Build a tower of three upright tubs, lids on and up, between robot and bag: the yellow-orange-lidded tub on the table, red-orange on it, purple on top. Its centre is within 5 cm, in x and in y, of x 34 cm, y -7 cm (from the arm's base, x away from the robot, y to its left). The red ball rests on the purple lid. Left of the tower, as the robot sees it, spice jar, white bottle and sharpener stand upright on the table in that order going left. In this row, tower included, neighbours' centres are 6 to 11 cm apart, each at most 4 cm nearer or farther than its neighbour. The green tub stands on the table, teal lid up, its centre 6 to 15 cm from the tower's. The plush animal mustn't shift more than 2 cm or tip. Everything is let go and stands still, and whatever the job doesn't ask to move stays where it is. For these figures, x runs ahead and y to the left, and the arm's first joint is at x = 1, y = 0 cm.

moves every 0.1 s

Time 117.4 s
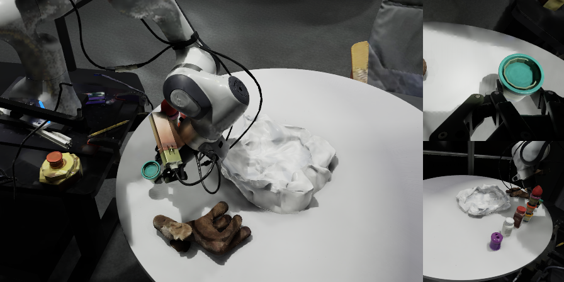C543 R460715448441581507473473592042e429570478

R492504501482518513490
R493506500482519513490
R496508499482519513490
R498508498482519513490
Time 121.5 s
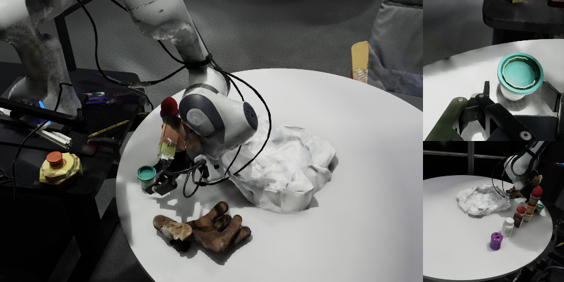C543 R456723450428569506509501600071e440580478

R498458501
R497439503
R496426504501499497500
R496419505502499492500
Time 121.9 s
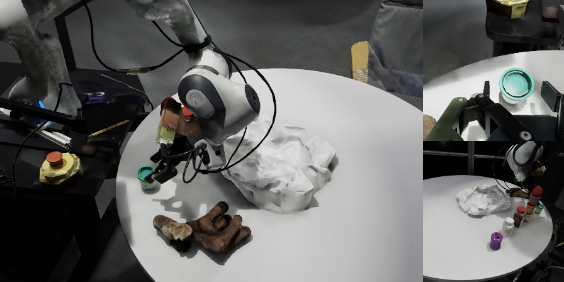C543 R457709449430571506510502599071e433572482

R494417506502498489500
R491417507501498488500
R490419507501498488500
R490421508501498488500
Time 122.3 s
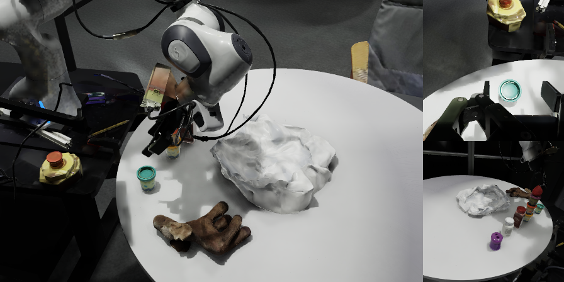C543 R458686448440580505510502599071e417558492

R490423508501498488500
R491425508501498488500
R492437508501498490500
R492450507502498492500
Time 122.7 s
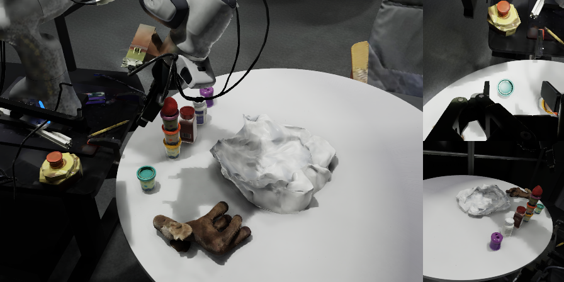C543 R458664449451587503511502599071e402550502

R493471506502498496500
R494487505502498499500
R495498504503498501500
R496502504503498502500
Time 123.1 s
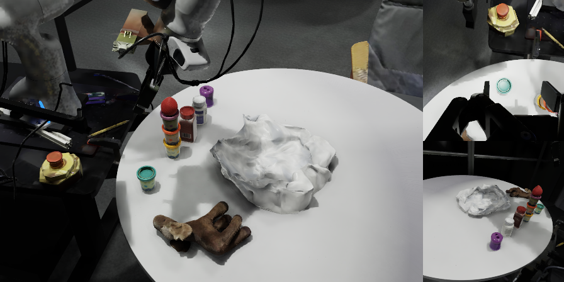C543 R457658449454589503510503599071e396548506

R497502503503498502500
R498501502503498502500
R499500501502498501500
hold
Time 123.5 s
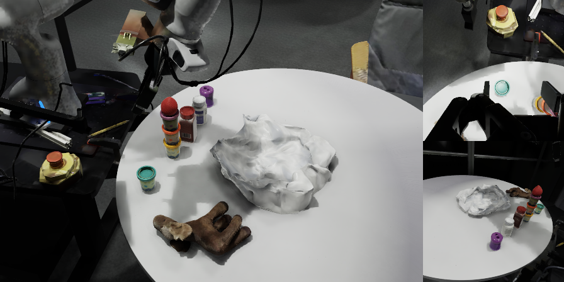C543 R456659450453588503509501600071e396548506

hold
hold
hold
hold
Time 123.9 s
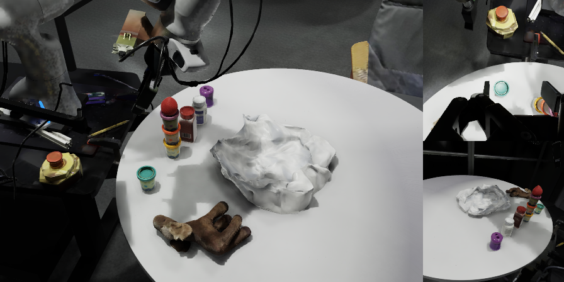C543 R456659450453588504508500600071e396548506

hold
hold
R501499499
R501499499
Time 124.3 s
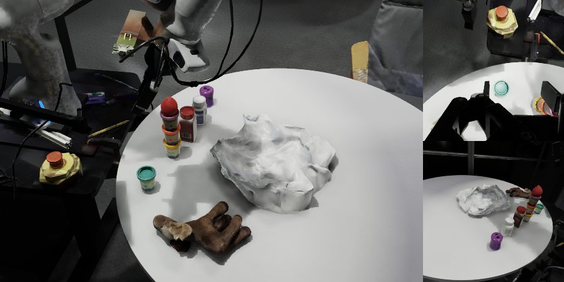C543 R456659450453588504508500600071e396548506

hold
hold
hold
hold
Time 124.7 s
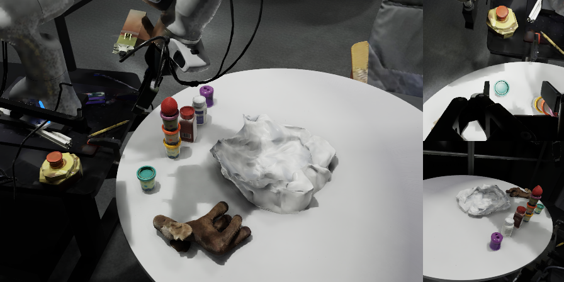C543 R456659450453588504508500600071e396548506

hold
hold
hold
hold
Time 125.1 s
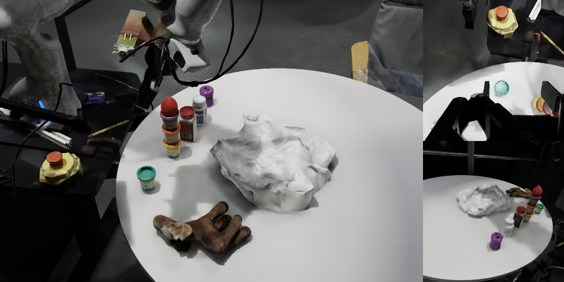C543 R456659450453588504508500600071e396548506

done
